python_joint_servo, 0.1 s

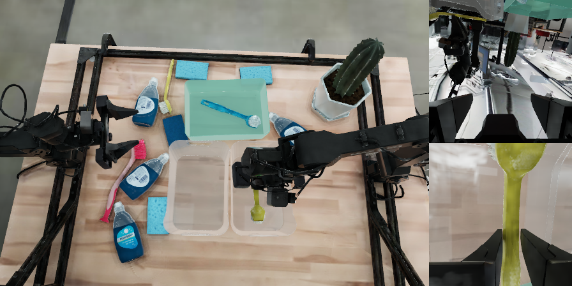R joints 9 98 74 -48 -7 -86, -74 -85 120, -17 30 -94, -7 95 31, 14. L joints 3 0 1 1 -8 -8, 38 227 208, 19 -98 8, 97 17 -16, 80. Camera -221 19 939, 30 1 -95, 5 -100 0
right.servo_j([0.152, 1.710, 1.294, -0.843, -0.126, -1.494])
right.gripper.move(0.014)
left.servo_j([0.052, 0.000, 0.024, 0.015, -0.135, -0.136])
left.gripper.move(0.080)

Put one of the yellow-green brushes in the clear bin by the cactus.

right.gripper.move(0.000)
